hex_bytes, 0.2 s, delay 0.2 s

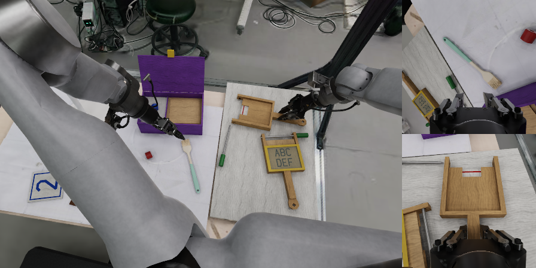R 294 852 524, -50 86 12, 24 0 97, 22. L -71 763 394, 57 82 -8, -63 50 59, 36. Camera 872, 0 88 47, 100 0 0

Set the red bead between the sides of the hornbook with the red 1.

7FD8057FB800800800FF68EE8B47D76D6897928968
